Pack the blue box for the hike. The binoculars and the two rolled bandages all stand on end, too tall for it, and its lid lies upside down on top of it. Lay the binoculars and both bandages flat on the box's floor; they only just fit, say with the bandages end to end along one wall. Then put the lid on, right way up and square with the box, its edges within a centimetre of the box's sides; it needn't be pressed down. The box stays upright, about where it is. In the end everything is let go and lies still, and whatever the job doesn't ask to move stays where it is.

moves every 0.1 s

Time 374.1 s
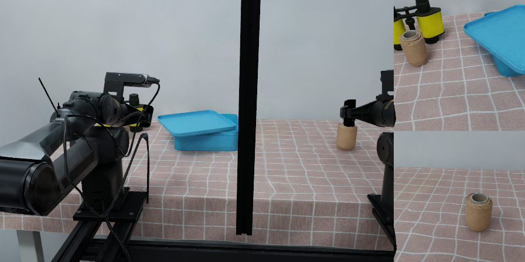C519 R596569475495526596600501505100 L457572480512538592598508484100

R496501502499497497500 L498499503499498500500
R493501503498494494500 L495498507499497501500
R483502508496487487500 L490495517498493502495
R475502512496481480500 L486490526497491502495
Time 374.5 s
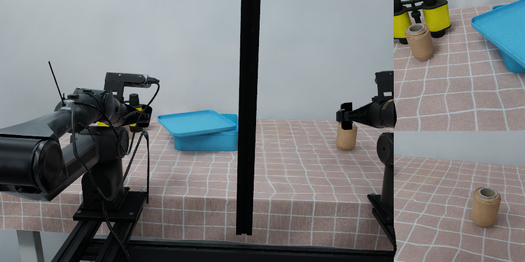C519 R592572476489532594599495514100 L454574483506542590599510489097

R463500516498473471486 L479486543499488502476
R454498520501467466486 L474483556501487502478
R445496522505463464477 L471483568505489500468
R440497523509461465483 L470484574508491498477
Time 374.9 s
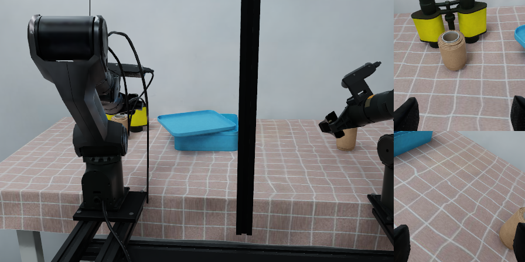C519 R578575480469544584579463549075 L445572499491545589599513504060

R433499524513459467474 L472487577512494496488
R428501525517459469482 L472490577515496495500
R423502525521460474485 L470492576519498495500
R421503526524461478492 L470494575521500495500
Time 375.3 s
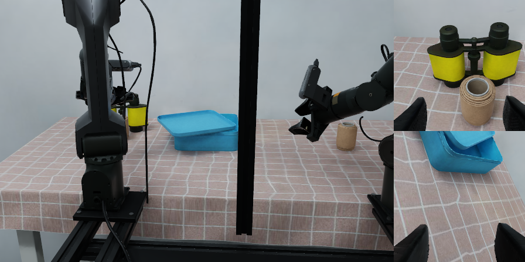C519 R555579487448548571531434568048 L434572524488535593599506510054

R419504525527463484500 L476494567521502495500
R417507523529465488500 L481496559518503496500
R417507522531468493500 L489498542513502497500
R418507522531471497500 L496499529508502498500
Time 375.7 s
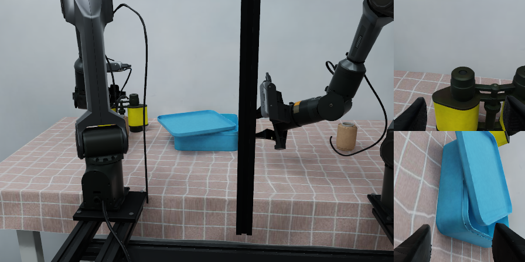C519 R529585495429539559496415552046 L428572542491520598600501509054

R428507521527478500500 L499498516504501499500
R437507519522483502500 L501497508
R455504514514490502500 L502497504
R469502511508494502500 L502498504
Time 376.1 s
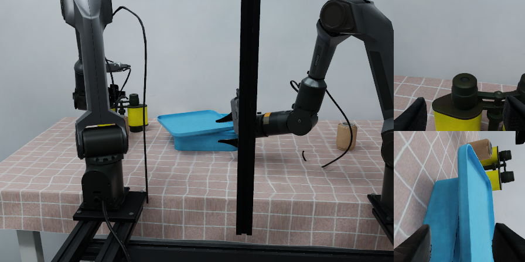C519 R511589501420528552488406532046 L427572544491518598600501509054

R482499506504497502500 L502498504
R490497503502498502500 L502498503
R494495501 L502498502
R495495501 L501498502
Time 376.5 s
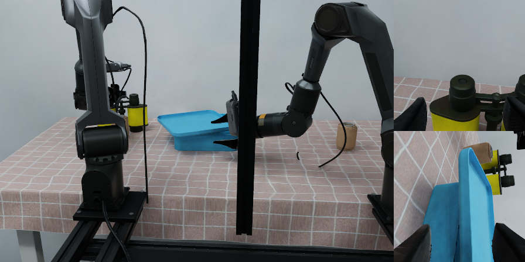C519 R509590502419528552488406531046 L428572544492518598600501508054

R495495501 L500498501
R495495501
R496496501
R497497500
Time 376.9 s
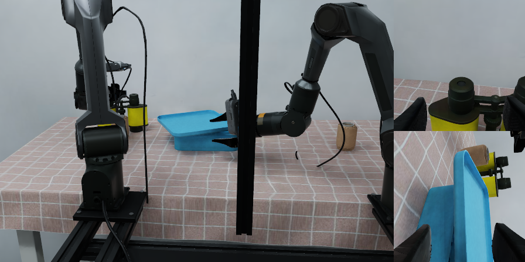C519 R508589502418526551489405530046 L428572545492517598600500508054

hold
hold
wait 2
R496501502 L499503505
R492502505 L499506510
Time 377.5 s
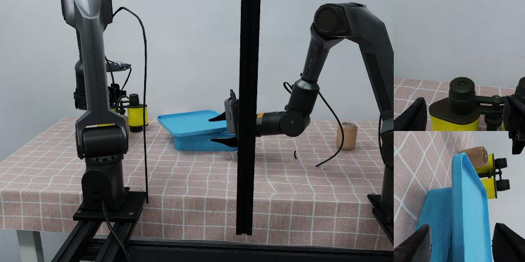C519 R507589502418525551489405529046 L428572545492517598600500508054

R483504512 L498511522
R476506518 L498515531
R474507520 L497515535
R475507519 L497514535
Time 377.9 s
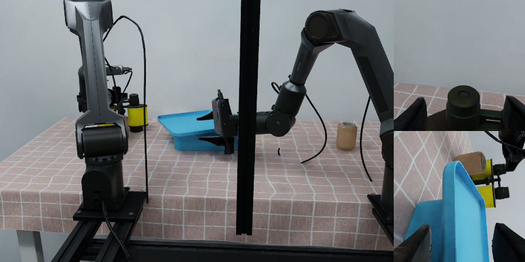C519 R498589507417524550490405528046 L427576556492516598600499508054

R481506515 L498511527
R487505512499503499500 L498509520
R494505508499503499500 L499507510
R499504505 L499505504
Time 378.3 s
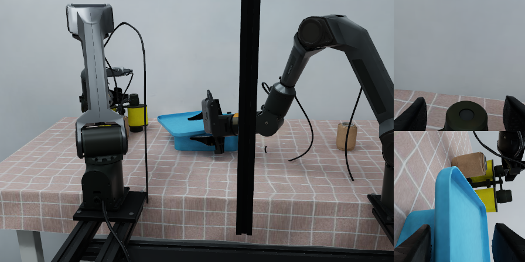C519 R493590510417524550490405528046 L426578562492516598600499508054

R502504503 L499504501
R503503503 L500503500
R502503503 L500503500
R502503503 L500503500
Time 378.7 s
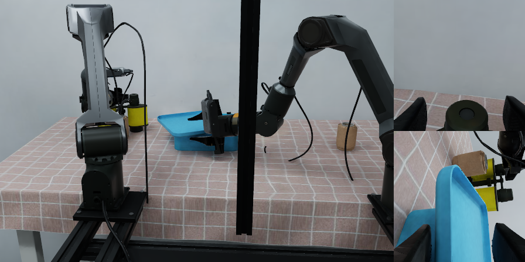C519 R493591510417524551490405529046 L426579562492516598600499508054

R502502502500501498460 L500503500499500501460
R501501501500500499460 L500502500499500501460
R501500501500500500470 L500501500500500500462
R501499501500500500490 L499500500500500500471
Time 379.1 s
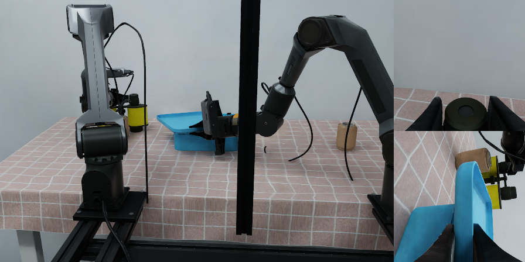C519 R493592510418526551489405529010 L426579562492517598600500508031

R500498500500500500491 L499500500500499500471
R500499500500500500491 L499500500500499500471
R500499500500500500491
R503493500501500501491
